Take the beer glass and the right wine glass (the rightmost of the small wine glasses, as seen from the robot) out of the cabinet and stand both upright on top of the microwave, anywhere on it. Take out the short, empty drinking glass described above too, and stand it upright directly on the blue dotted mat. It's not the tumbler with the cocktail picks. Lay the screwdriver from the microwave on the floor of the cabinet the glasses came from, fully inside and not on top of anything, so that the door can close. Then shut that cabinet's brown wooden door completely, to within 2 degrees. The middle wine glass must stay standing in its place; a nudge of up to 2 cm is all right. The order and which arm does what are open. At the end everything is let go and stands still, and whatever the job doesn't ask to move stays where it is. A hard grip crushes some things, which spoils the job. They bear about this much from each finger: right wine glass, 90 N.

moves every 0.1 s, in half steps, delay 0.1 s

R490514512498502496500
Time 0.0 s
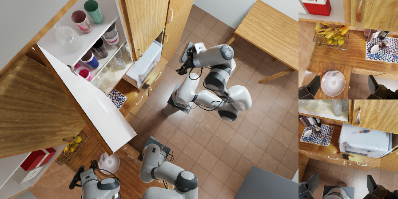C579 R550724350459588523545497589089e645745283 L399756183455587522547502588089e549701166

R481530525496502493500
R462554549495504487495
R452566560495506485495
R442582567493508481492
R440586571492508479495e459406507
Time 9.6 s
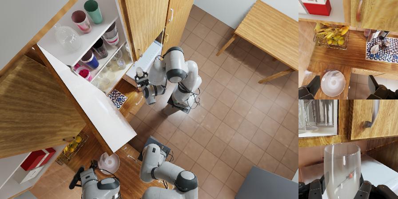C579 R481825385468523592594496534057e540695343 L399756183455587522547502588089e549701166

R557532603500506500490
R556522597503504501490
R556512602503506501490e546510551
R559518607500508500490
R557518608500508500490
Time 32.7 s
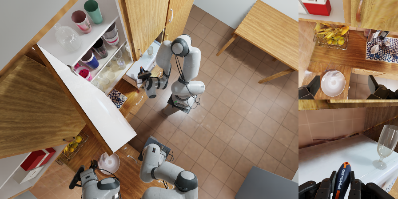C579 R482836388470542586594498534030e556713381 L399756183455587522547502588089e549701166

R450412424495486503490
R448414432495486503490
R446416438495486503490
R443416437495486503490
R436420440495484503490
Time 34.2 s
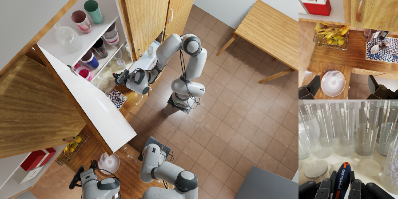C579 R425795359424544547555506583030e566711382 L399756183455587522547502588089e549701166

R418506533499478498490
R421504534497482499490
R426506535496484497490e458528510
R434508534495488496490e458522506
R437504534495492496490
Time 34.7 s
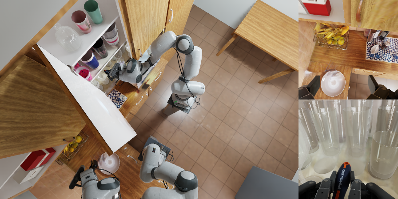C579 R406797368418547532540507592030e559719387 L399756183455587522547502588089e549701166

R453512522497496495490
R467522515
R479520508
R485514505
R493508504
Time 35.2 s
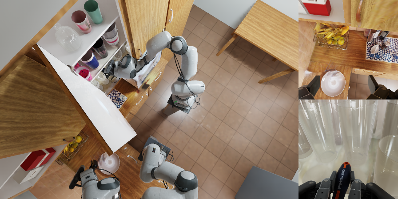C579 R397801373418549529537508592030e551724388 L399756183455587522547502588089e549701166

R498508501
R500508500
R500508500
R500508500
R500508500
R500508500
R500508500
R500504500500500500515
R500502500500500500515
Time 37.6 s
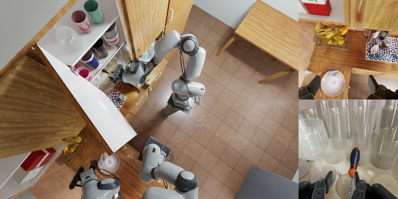C579 R415794360418549529537508592045e565712383 L399756183455587522547502588089e549701166

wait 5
Re495480480
Re486460460
Re483446444
Re480452443
R501504502e482456442
Re478450430
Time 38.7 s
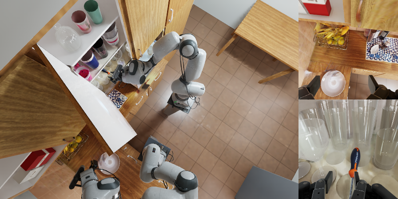C579 R415794360418549529537508592045e562704374 L399756183455587522547502588089e549701166

Re474446417
Re474448413
Re474456414
R503498505e474460414
R501496502e473462408
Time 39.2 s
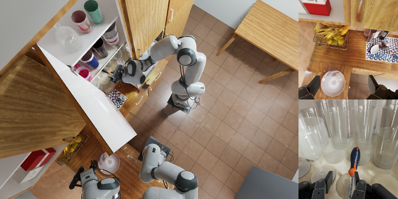C579 R415795360418549529537508593045e557696360 L399756183455587522547502588089e549701166

R500494500e473466404
R500492500
R500490504
R504494507
R501496502
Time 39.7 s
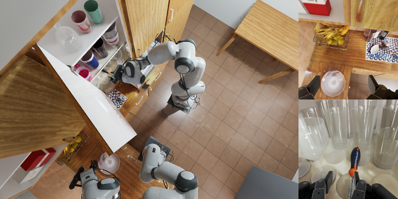C579 R415795360418549529537508592045e554691349 L399756183455587522547502588089e549701166

R498494496
R499496498
hold
hold
hold
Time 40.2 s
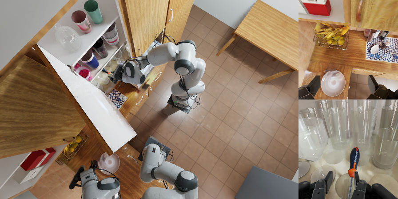C579 R416794360418549529537508592045e553691347 L399756183455587522547502588089e549701166

hold
hold
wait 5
R512498494504506498500
R525494487509512495500
R546490472515522490500
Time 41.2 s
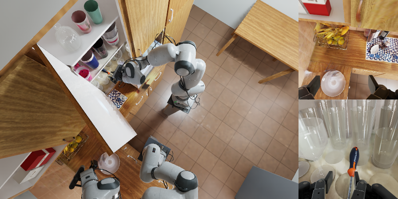C579 R418794359420550533541505591045e555690337 L399756183455587522547502588089e549701166

R558488464519528488500
R570488465520534486500
R567490468517532485500
R545496482512520487500
R546498484510518488500
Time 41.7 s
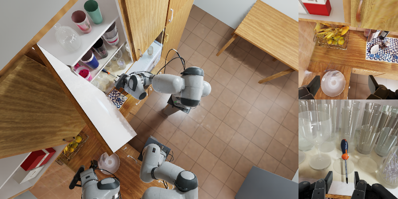C579 R431790351435550557560488579045e560688300 L399756183455587522547502588089e549701166

R540500495504516491500
R559490484510522488500
R542494485509516491500
R570496487505520484500
R590488492503524480500
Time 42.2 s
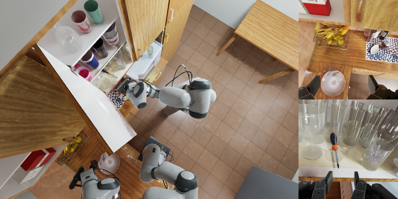C579 R444788347450550571571476567045e575692287 L399756183455587522547502588089e549701166

R623482491496526475500
R625476490491520478500
R622482514480512479500
R617486523474506480500
R608486531467500483500
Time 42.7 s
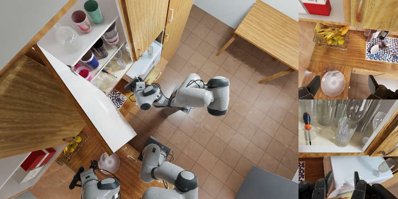C579 R471782347471563572576469557045e599694291 L399756183455587522547502588089e549701166

R602484533463496485500
R592486545463492489500
R589486551464488491500
R574486566470482495500
R560482575472478498500
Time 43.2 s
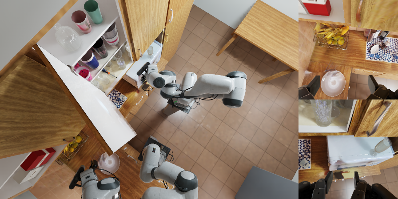C579 R495777359474584547570483570045e628705304 L399756183455587522547502588089e549701166

R535484587479476504500
R518484594486472507500
R494488590496472513500e504496547
R482492588501472515500e499488559
R469496576504474516500
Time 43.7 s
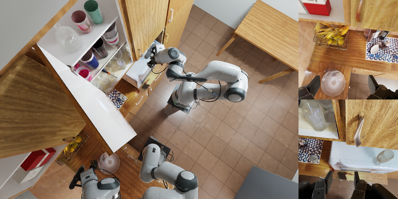C579 R501771382458586528552498585045e636712312 L399756183455587522547502588089e549701166

R466496574504476516500
R474496554505482511500
R481500539504488507500
R492502515501494502500
R499506507
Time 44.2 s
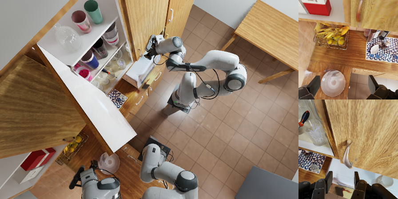C579 R494769396443579523538501593045e635709324 L399756183455587522547502588089e549701166

R502504499
hold
hold
hold
hold
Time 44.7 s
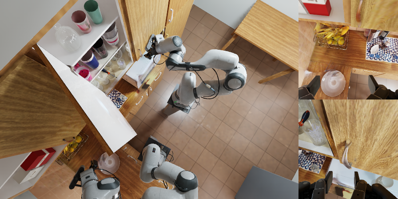C579 R494770397444580522537501593045e634708325 L399756183455587522547502588089e549701166

hold
hold
hold
R483506506500500500493
R467510510501500502493
R452514516501500502492
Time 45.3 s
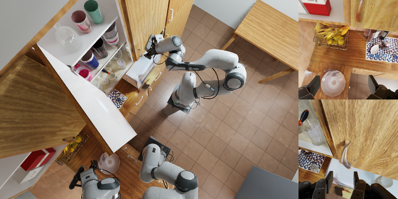C579 R491771398444580523537500593038e631705327 L399756183455587522547502588089e549701166

R454516515
R461514515
R463512512
R479506506500500500466
R493502504500500500466
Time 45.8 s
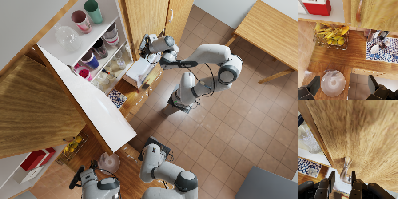C579 R482774401444580523537499593031e621698333 L399756183455587522547502588089e549701166

R502498499498500501470e509508509
R502500499498500501480e511508508
R502500499500500500486
R500500500500500500486
R500500500500500500486
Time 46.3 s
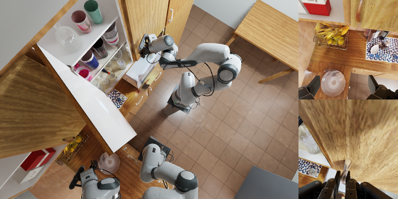C579 R482774401444580522537500593015e620698334 L399756183455587522547502588089e549701166

hold
R504500498
R507498496
R510498493500496500490
R512498492
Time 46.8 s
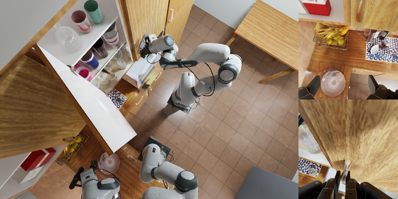C579 R483774401444580522536500593015e621699334 L399756183455587522547502588089e549701166

R512498492500496500490
R512498494501496502490
R511498495
R511500495500496500490
R511500495500496500490
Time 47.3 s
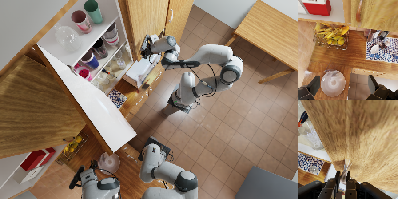C579 R486774399443580520533500594015e626702334 L399756183455587522547502588089e549701166

R511500495
R507500496
Re507508505
Re505506506
hold
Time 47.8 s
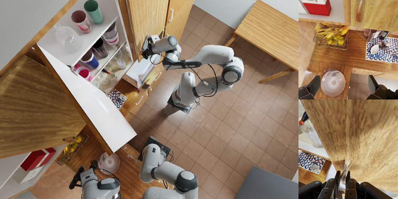C579 R487774398443580520532500595015e628704333 L399756183455587522547502588089e549701166

hold
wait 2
R520500490500492500490
R541500479500486500490
R563500470498480501490
R570500471499480503490
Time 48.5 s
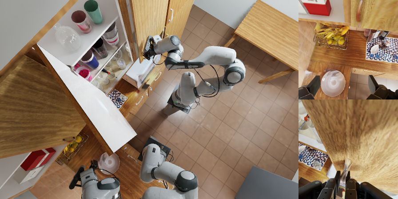C579 R492774395442580515525500597015e635711332 L399756183455587522547502588089e549701166

R557500480500484500490
R557500484500484500490
R562500484502482499490e547588474
R560500485500482500490e543590474
R562500489501484502490
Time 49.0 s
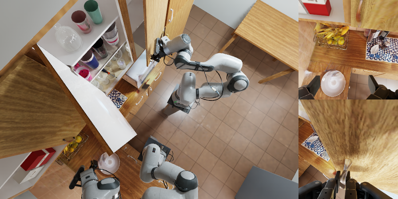C579 R509774388439579503506501600015e650733324 L399756183455587522547502588089e549701166

R563502492502482499490
R562502493502484499490
R565502496502484499490
R567502500502482499490
R562502502500484500490e498510452
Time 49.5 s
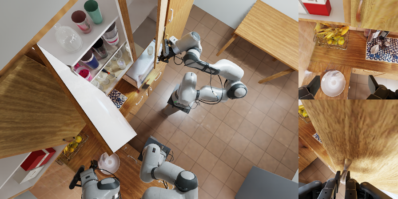C579 R523774385439579495492501600015e655748316 L399756183455587522547502588089e549701166

R564502506500484500490e493494447
R566504507504482498490
R564500503504484498490
R563496504501484502490e493494468
R563494504499482503490e490474471
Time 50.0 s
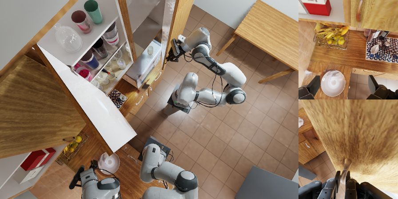C579 R539774384441579484476501597015e655751307 L399756183455587522547502588089e549701166

R559494506500482500490
R557494507500484500490
R556492508499480503490e496480502
R556492508499480503490e492470497
R557492511498482501490
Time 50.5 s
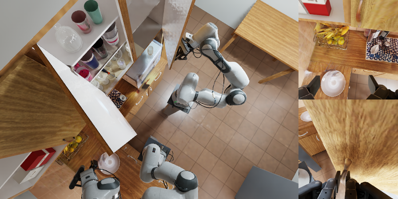C579 R556774386444579474459501591015e654748304 L399756183455587522547502588089e549701166

R557490511500482500490
R555490510499482503490
R555492515499482503490e500482522
R557496520498480501490e497476526
R555496519499482498490
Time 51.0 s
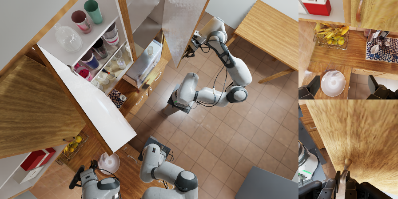C579 R570773390448578466445500584015e653744308 L399756183455587522547502588089e549701166

R554498522497480499490
R556498526498480501490
R554498526498482501490
R553500529499482498490
R553500534499480498490
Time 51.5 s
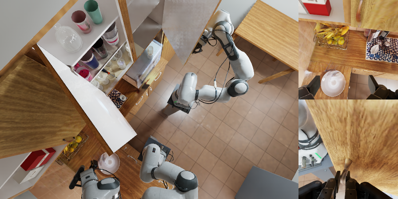C579 R585773397454578457432500574015e653741318 L399756183455587522547502588089e549701166

R550502533499482498490
R550502537500482500490
R551504539500480500490
R549504538500482500490
R540504536496484493490
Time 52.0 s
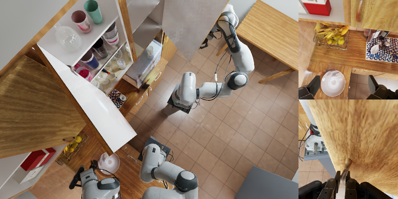C579 R599773407463578449420500560015e652738331 L399756183455587522547502588089e549701166

R531506529496488493490
R531506529497488495490
R524506526500490500490
R519506520500494500490
R511506512
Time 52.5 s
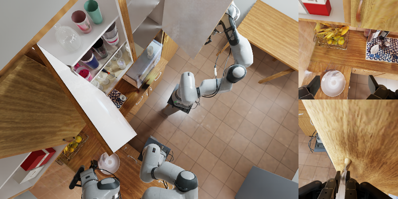C579 R605773412469577445415503552015e650737341 L399756183455587522547502588089e549701166

R510506511502496499490e498508514
R511508512e499508516
R514508515500494500490
R514508515
R514508513499494498490
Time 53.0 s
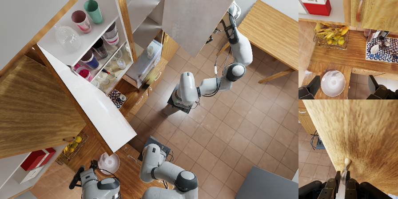C579 R607773415470577444413503550015e649737344 L399756183455587522547502588089e549701166

R509508509
R505508504
R502508504
R501508502
R501508502
R501508502
R501508502
R501508502
R501508502
R501508502502500499523
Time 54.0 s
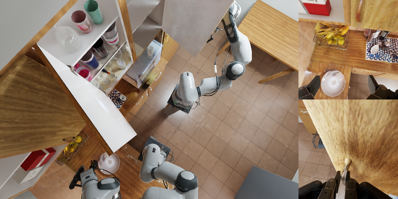C579 R609773416471577443412503548015e648737346 L399756183455587522547502588089e549701166

R501508502502500499523
R501508502502500499523
R498502501502498499513
hold
hold
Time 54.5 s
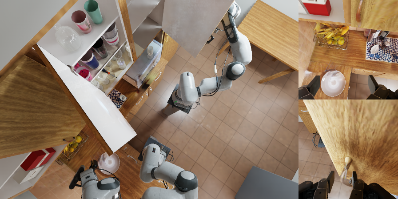C579 R609774416472578444412503548038e648737346 L399756183455587522547502588089e549701166

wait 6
R501500502
R504500503
R515494517
R527488531
R541480519502510504500
R547478499505520506500
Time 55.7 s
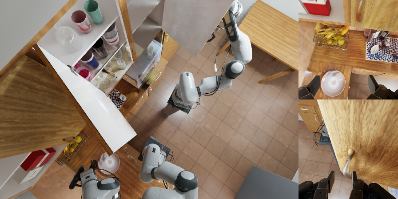C579 R613772420471578445413503549037e648737346 L399756183455587522547502588089e549701166

R550480457510534511500
R539482435514540513500
R528486427515540512500
R526488431513540509500e520544367
R514484435513540507500e504540370
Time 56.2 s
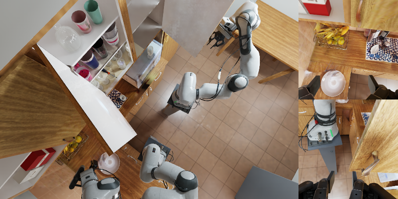C579 R625767408450580466434489574037e653741322 L399756183455587522547502588089e549701166

R503484436512540505500
R483482432511542499500
R467480431509542495500
R441480438504540491500e438488365
R426482443500538487500e424470377
